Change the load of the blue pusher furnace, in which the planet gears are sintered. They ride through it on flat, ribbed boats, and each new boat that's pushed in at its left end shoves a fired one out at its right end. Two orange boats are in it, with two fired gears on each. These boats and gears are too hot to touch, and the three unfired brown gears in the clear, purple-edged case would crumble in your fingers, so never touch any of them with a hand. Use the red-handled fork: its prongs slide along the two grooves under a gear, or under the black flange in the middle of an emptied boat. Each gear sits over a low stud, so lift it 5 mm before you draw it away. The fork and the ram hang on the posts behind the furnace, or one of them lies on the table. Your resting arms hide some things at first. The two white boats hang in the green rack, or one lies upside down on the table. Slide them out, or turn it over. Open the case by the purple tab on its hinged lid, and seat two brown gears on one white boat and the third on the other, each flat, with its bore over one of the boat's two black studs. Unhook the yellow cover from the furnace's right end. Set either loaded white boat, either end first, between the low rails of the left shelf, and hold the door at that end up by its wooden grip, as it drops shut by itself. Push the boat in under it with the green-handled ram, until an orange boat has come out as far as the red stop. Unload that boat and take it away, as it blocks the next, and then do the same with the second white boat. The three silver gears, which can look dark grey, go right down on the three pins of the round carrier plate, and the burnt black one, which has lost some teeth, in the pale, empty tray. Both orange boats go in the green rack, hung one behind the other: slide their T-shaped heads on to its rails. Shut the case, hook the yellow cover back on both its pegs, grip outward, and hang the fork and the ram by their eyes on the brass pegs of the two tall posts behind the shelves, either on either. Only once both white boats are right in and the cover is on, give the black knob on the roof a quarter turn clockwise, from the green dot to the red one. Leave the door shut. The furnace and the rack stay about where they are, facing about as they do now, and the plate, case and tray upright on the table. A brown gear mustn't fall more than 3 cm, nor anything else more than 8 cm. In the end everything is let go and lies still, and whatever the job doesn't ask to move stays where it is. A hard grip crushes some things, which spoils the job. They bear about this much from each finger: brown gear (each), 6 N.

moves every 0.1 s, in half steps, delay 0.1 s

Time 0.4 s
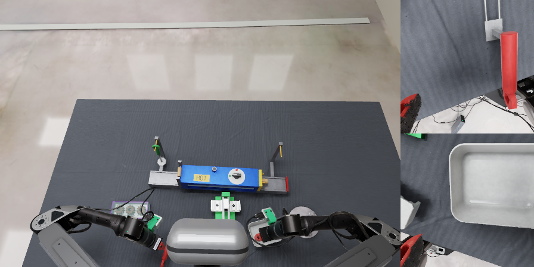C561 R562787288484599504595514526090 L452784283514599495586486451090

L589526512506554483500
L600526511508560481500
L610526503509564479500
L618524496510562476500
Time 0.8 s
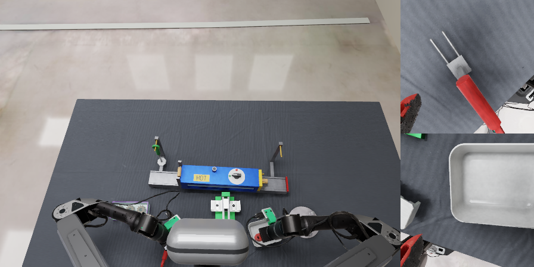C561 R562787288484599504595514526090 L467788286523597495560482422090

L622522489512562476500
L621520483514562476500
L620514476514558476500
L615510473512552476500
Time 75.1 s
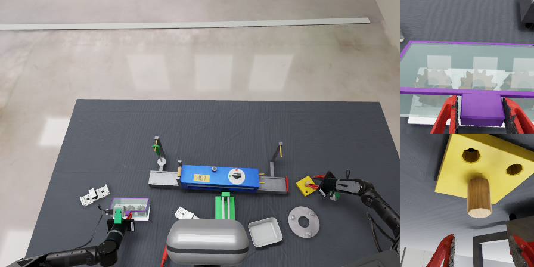C561 R622799349455582536437500422042 L415795314500570572600501498030

L504480528498502500500
L503482530498502500500
L503484530496500499500
L503484530496500501500
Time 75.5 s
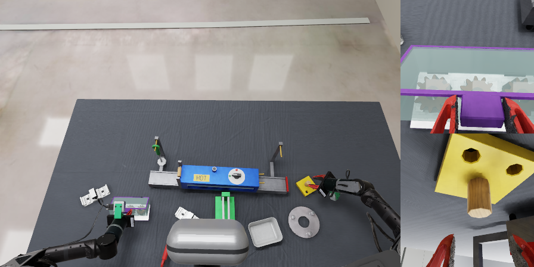C561 R622799349455582536437500422042 L415793316501574567600501498030

L501486529496500501500
L501488529496500501500
L502488527496500501500
L502490527494500501500
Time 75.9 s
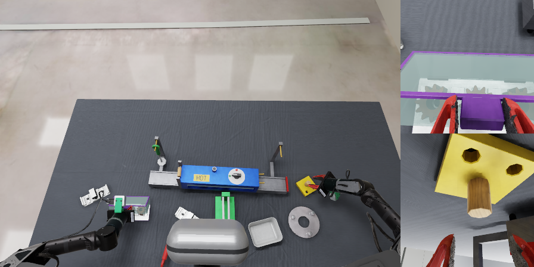C561 R622799349455582536437500422042 L415792320500579562600502498030

L502492527494500499500
L502492527496500499500
L502494525494500501500
L502496525492500500500
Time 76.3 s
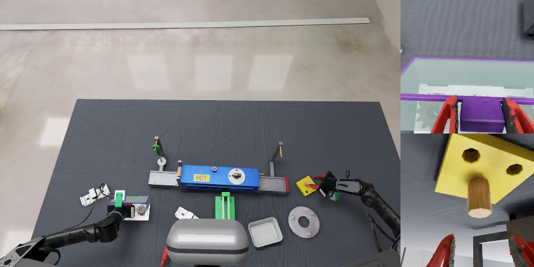C561 R622799349455582536437500422042 L415791323500582557600501498030

L503496531490500500500
L503498533487500501500
L502498527492500500500
L504500528490500500500
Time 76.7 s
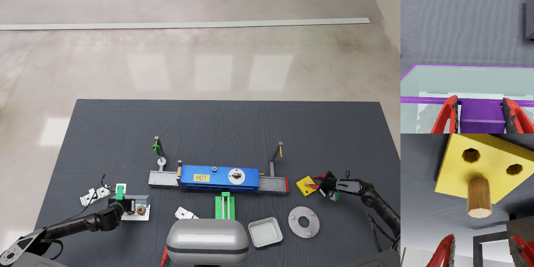C561 R622799349455582536437500422042 L415790328500587550600502498030

L503502530485500501500
L502502525490498500500
L504504526490500500500
L502508527485500501500
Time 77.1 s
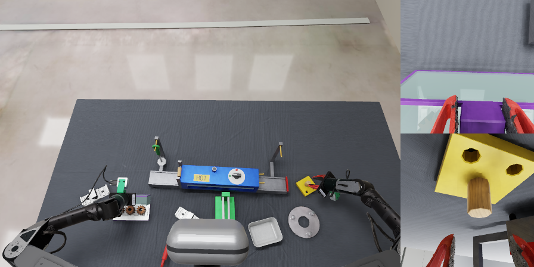C561 R622799349455582536437500422042 L415791332500591542600501497030

L503506523490498500500
L503506521490500500500
L503510521487500501500
L501510521489500502500
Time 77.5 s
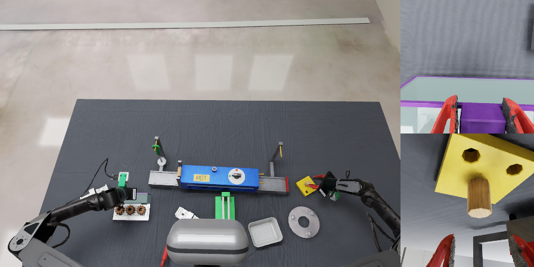C561 R622799349455582536437500422042 L415792336500594535600501498030

L504506511494500501500
L503502503
L502502500500500500515
L502502500500500500515
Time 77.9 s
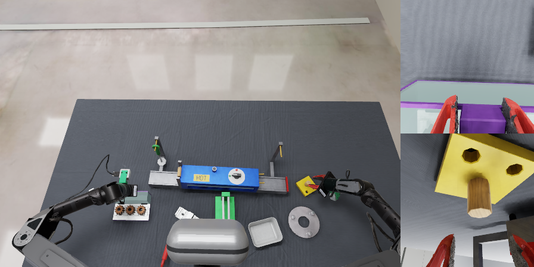C561 R622799349455582536437500422042 L415793338499595532600501498036

L500502498500500500509
hold
hold
hold
